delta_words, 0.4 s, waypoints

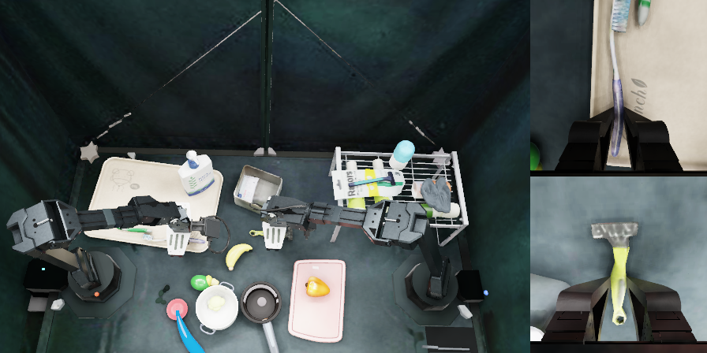R 40 1291 442, 0 100 0, -5 0 -100, 16. L -220 1287 422, 1 100 0, 3 0 100, 10. Camera 1304, 1 90 44, 100 -1 0

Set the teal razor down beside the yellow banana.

R near 3 tipaway 0 open 14 L left 1 tipaway 0 open 16
